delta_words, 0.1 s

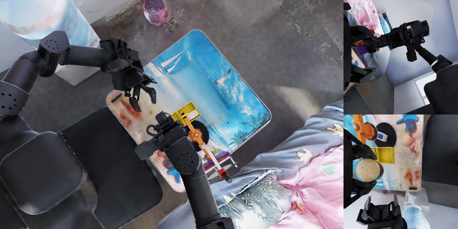R -29 1229 124, -13 92 38, -57 -38 73, 52. L -98 1219 177, 33 -8 -94, -84 42 -33, 65. Camera 1497, 0 99 12, 100 0 0

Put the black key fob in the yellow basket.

R right 5 down 8 away 1 tipnear 2 cw 1 close 41 L left 3 down 2 away 2 tipaway 3 cw 1 close 1
